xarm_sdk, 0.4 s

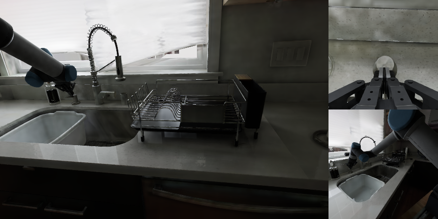R 684 538 78, 46 25 -85, 47 -88 -1, 1. Camera 105 -602 395, 74 56 -37, 59 -81 -5
arm.set_servo_cartesian([684.3, 538.2, 78.2, -179.7, -31.6, 28.1])
arm.set_gripper_position(12)

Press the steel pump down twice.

arm.set_servo_cartesian([684.2, 538.1, 78.7, -179.7, -31.5, 28.1])
arm.set_gripper_position(0)
